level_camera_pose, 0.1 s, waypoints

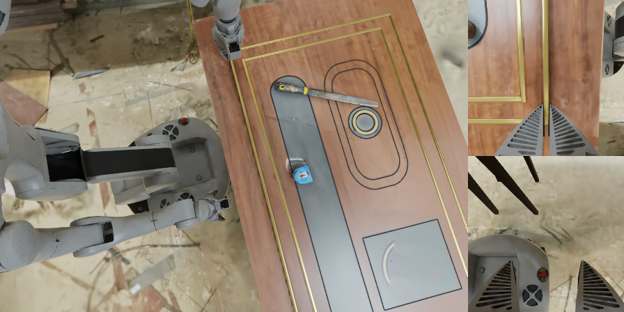R -66 1270 -24, 21 98 5, 25 0 -97, 119. L -14 979 528, 2 100 2, -97 3 -24, 8. Base. Camera 1003, 0 99 15, 100 0 0
R483818244521598505525500403119 L497745382502600502403503476008 B500500500

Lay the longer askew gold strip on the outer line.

L497745382503600502403503476000
